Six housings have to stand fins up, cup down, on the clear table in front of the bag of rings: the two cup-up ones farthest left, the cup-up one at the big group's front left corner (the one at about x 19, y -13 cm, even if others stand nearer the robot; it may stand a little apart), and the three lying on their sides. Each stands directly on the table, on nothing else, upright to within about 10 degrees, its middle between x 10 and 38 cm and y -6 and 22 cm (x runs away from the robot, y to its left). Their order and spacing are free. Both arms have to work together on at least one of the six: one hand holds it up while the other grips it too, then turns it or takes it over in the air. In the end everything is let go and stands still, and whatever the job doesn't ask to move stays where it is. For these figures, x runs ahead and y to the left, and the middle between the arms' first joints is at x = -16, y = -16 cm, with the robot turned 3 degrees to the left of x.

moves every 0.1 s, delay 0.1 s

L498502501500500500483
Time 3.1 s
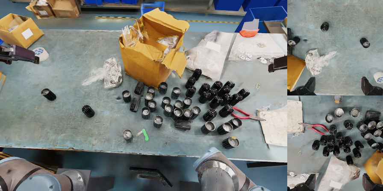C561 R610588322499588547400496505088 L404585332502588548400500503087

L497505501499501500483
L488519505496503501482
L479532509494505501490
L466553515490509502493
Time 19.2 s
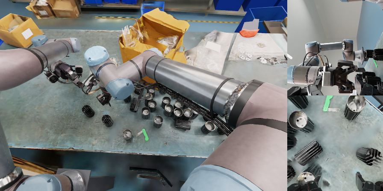C561 R465660335500600500420500440066 L423638348578484440512599490066

R529492546500504500500
R519496529
R511498516
R506500508
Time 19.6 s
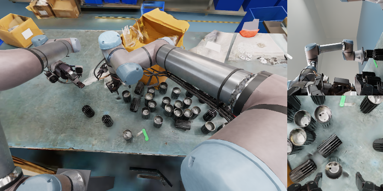C561 R473657348500600500418500443066 L423638348578484440512599490066

R503501504
R501501501
R500501500
hold
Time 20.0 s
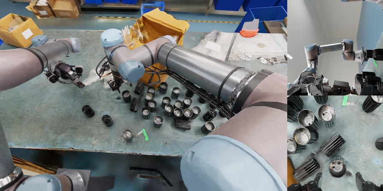C561 R474657350500600500417500444066 L423638348578484440512599490066

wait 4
R499504499
R499508500
R500519500
R500529501
R500538501
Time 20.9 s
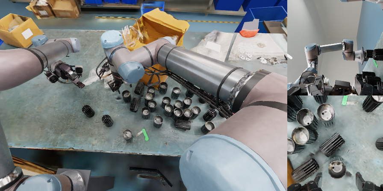C561 R474659349500600500418499443066 L423638348578484440512599490066

R500545501
R500545501
R501543500
R501533500
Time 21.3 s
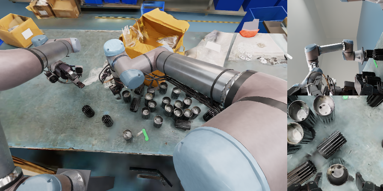C561 R474668350500600500418499443066 L423638348578484440512599490066

R501524500
R501514500501500500460
R501508500501500500460
R500503500501500500460
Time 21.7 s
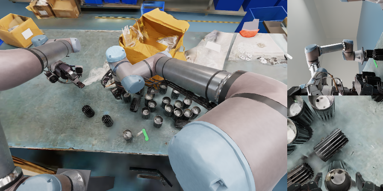C561 R474674349500600500418500443066 L423638348578484440512599490066

hold
R500500501500500500460
R501500500500500500460
R501500500500500500460
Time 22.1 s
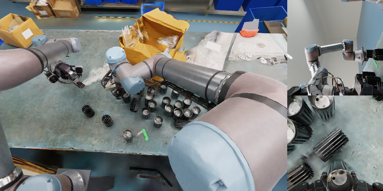C561 R474675349500600501418500443048 L423638348578484440512599490066

R501500500500500500460
R501495500 L500500500500500500518
R501490500 L500500500500500500518
R500475499501500501490 L500500499500500500518
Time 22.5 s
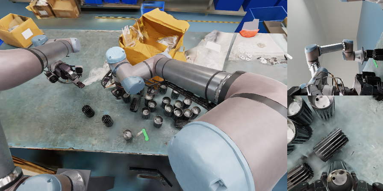C561 R474675349500600500418500443048 L423638348578484440512599490066

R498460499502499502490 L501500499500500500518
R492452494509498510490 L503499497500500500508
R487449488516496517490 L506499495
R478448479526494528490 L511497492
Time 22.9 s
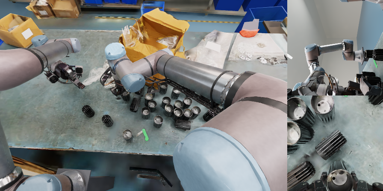C561 R473668349497600503418499443046 L423638347578484440512599490084

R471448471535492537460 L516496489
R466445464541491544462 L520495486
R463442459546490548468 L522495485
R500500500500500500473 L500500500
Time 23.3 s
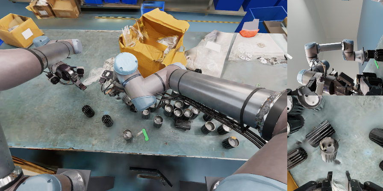C561 R467657344471592527422494438023 L426637345578484440512599490084

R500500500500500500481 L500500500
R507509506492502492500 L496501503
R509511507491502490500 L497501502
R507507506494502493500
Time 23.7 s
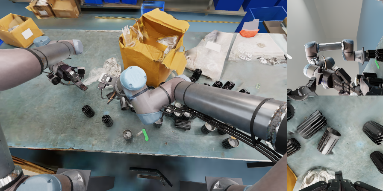C561 R464654342463586534424493435000 L427637344578484440512599490084

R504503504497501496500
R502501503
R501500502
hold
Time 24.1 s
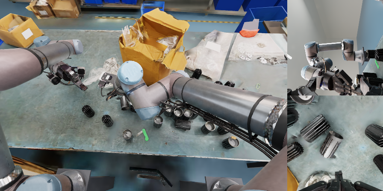C561 R465655343467589531423493437000 L427637345578484440512599490084

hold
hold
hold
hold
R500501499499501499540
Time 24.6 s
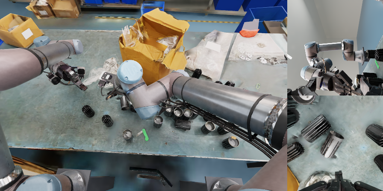C561 R466655343467589531423494437000 L427637345578484440512599490084

R500502499499503497540
R500509496496510489540
R499514493494517481540
R499522490490527469540
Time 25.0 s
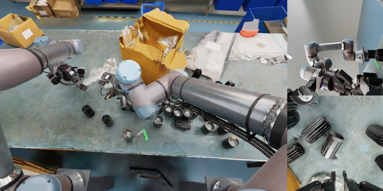C561 R466656343471591531421495439023 L427637345578484440512599490084

R499528487487535459537
R499529485487538455528
R499528484487538453528
R500522486490531462515
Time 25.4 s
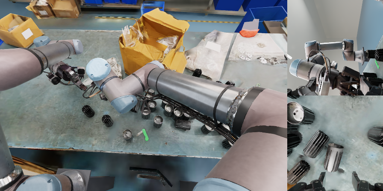C561 R465663341506597522409514462059 L427637345578484440512599490084

R500516489493523470500
R500509492496515481500
R500505495497508488500
R500503497499504494500
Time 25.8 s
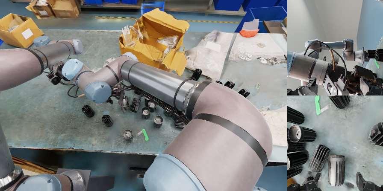C561 R465667338535593510409537480068 L427637344578484440512599490084

R500501498499502497500
hold
hold
hold
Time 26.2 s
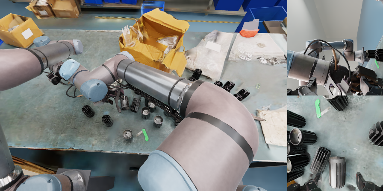C561 R465668338539592508410540482068 L427637344578484440512599490084

hold
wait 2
R501503500
R503506501
R507514502500501500500
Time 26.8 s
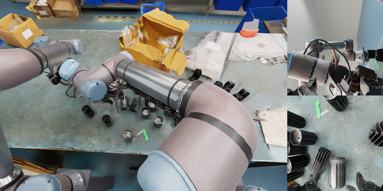C561 R465668337540592508410540482068 L427637344578484440512599490084

R511522503
R515531504
R518539504
R518540504
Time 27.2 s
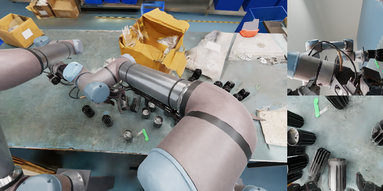C561 R467672338539592507410540482068 L427637344578484440512599490084

R518539504
R514530503
R511522503
R507513502500501500460
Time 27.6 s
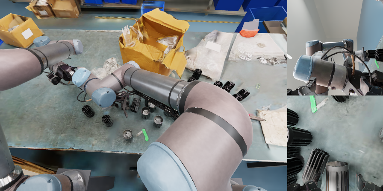C561 R471681338539592507410540483068 L427637344578484440512599490084

R504507502500501500460
R503503501500501500460
R502501501
R501501501500500500460
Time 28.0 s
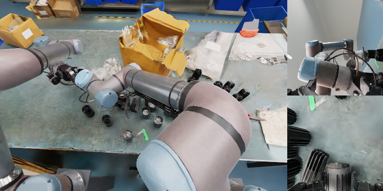C561 R472683339540592507410540483050 L427637344578484440512599490084

R501500501500500500460
R501500500500500500460
R501500500500500500460
R501495500
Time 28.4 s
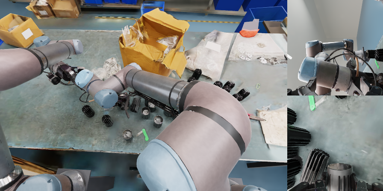C561 R472684339539592507410540483047 L427637344578484440512599490084

R501490500
R499474499499499501490
R498459498498498503490
R490447496492495511490 L501499499
R485442492485491519490 L503499498
R476437487475485532490 L505498496
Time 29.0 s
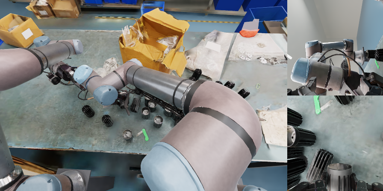C561 R472676338537593505409537481047 L427637344578484440512599490084

R469432482467480542490 L508498494
R462427478461476551490 L511498492
R458422476457474557490 L512498491
R456418475455474559490 L512498491
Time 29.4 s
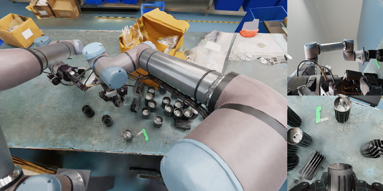C561 R465662334507598483407500463047 L428637343578484440512599490084

R456416476455474560490 L511498492
R461422479459477555490 L511498492
R466432482464480549490 L510498492
R475449488473486537490 L516497488
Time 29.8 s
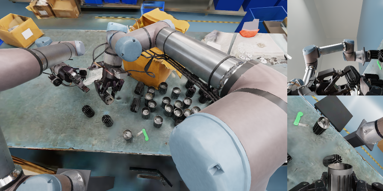C561 R455644328471579447431444455047 L431636341578484440512599490084

R482463493482491526490 L522496484
R489477497489495516490 L531494478
R494487498494497509490 L537493474
R497493499497499504490 L537493474
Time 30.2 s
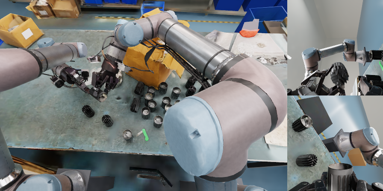C561 R450634326458559431452421461047 L436635338578484440512599490084

R498496500 L534493475
R499498500 L525495481
L517497487
L509499493500500500460
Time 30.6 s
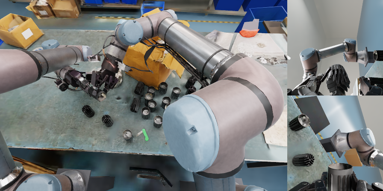C561 R450633325457557430454419462047 L444633332578484440512599490084

L504500497500500500460
L501500499500500500460
hold
L500500500500500500460
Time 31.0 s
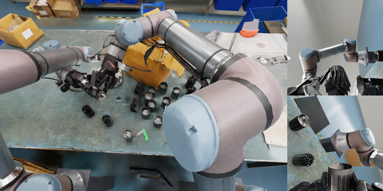C561 R450633326457557430454419462047 L445633330578484440512599490065

L500500500500500500460
L500500500499500500460
L500500500499500500460
R500500500500499500519 L500500500499500500460
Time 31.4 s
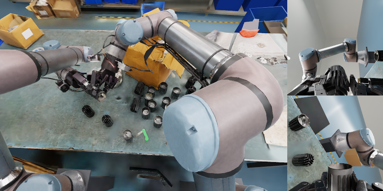C561 R450633325457557430454419462047 L445633330578485440512599490048

R500500500500499500519
R500500500500500500519
R500500500500500500519
R503496506500500500515 L500503501502500503490
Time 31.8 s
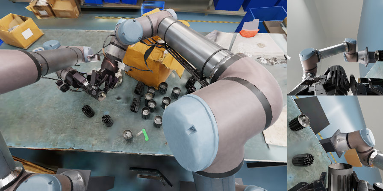C561 R450633326458557430455419462058 L445633330578484440512599490048

R506491511 L500506501505501505490
R515483523501501499500 L502515502514502516490
R523477532502502498500 L503521503523503525490
R535486529506509492500 L504532506534504537490
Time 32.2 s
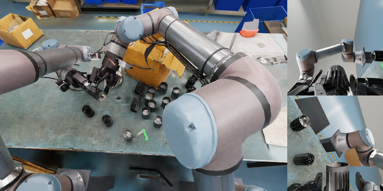C561 R451631328457557430454419462065 L445635330578491438507600494048

R545498522510515486500 L505539508542505547490
R561520507517526475500 L505544511549505554490
R573537495523535466500 L505547514553505559490
R585553485528543459500 L504550517558505563490
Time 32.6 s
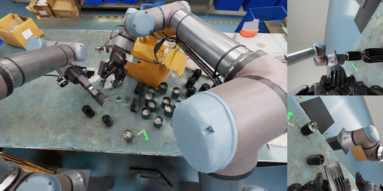C561 R461630333457567439442428462065 L446643330571532437478595524048

R593562480531549455500 L504552520562505566490
R595565478533550454500 L503550522562505565490
R594564477533550455500 L503546524561504561490
R581554480529543461500 L503540523552502549490
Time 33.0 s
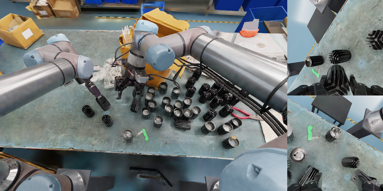C561 R482645328471591471409464477065 L447656332536584459444555562048

R568544483524536468500 L503535520541502537490
R547529488517526478500 L503532514527501523490
R531518492511517486500 L502532508516500513490
R517509496507509493500 L501527504509500507490
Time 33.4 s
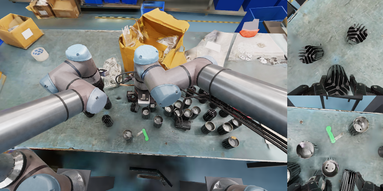C561 R499656324495600495400495503065 L447666336504600494435508575048

R509504498504505496500 L500523502504500503490
R504501499502502498500 L500516501
R502500499 L500510501
L500506500
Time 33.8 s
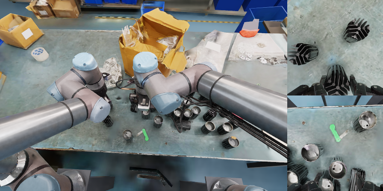C561 R502658323500600500400500509065 L448671337500600499435501576048

L500503500
hold
hold
hold
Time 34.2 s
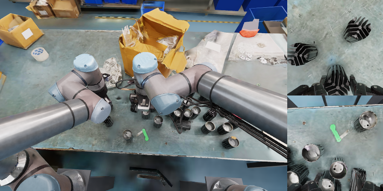C561 R502658323500600500400500510065 L448673337500600499435501576048

hold
L500500500
L500501500
hold
L500502500
L500503500
L500503500
L500504500
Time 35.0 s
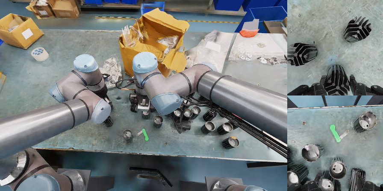C561 R502658323500600500400500509065 L448673337500600499435501576048

L500504500
L500503500
L500504500
L500504500
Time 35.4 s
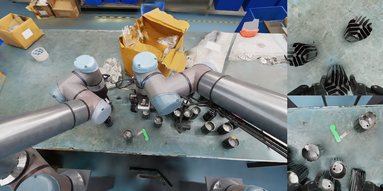C561 R502658323500600500400500509065 L448674337500600499435501576048

L500503500
L500504500
L500504500
L500503500
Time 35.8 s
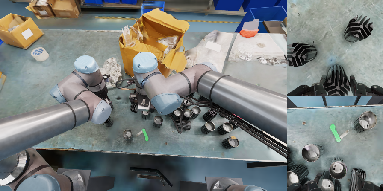C561 R502658323500600500400500509065 L448675337500600499435501576048

L500504500
L500504500
L500503500
L500504500
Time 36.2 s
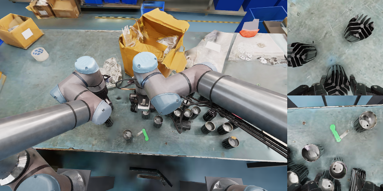C561 R502658323500600500400500509065 L448675337500600499435501576048

L500500500
hold
L500499499
L500498499
L500497500
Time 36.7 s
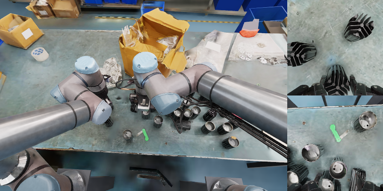C561 R502658323500600500400500509065 L448675337500600499435501576048

L500496500
L500496501
L501497502
L501498501
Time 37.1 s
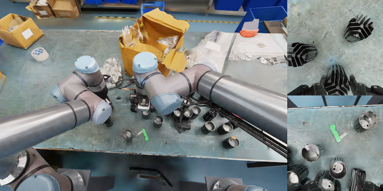C561 R502658323500600500400500509065 L448675337500600499435501576048

L501498501
hold
hold
hold
hold
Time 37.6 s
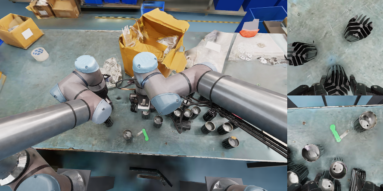C561 R502658323500600500400500509065 L448674337500600499435501576048

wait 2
R499503500 L500500500500500500518
R499506501 L500500500500500500518
R498515501 L500500500500500500518
R498524501 L500500500500500500518
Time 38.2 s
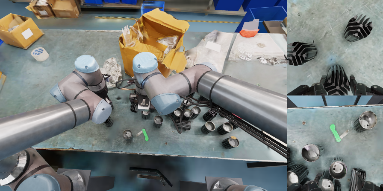C561 R502658323500600500400500509065 L448674337500600499435501576048

R498534501 L500492500500500500518
R498542500 L500484500
R499543500 L499469500
R499542500 L499456500
